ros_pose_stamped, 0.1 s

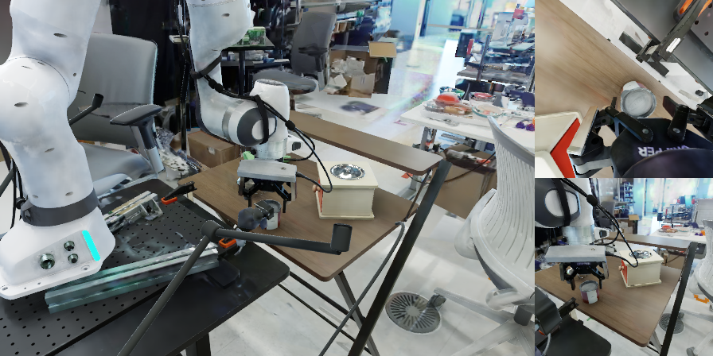R 444 -83 46, -2 2 -100, -65 76 3, 89. Camera -113 -724 600, 58 66 -47, 75 -66 0
pose: {position: {x: 0.4439, y: -0.0830, z: 0.0456}, orientation: {x: 0.347, y: -0.938, z: -0.013, w: 0.005}}
gripper: {position: 0.0886}

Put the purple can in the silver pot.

pose: {position: {x: 0.4496, y: -0.0849, z: 0.0434}, orientation: {x: 0.344, y: -0.939, z: -0.001, w: -0.001}}
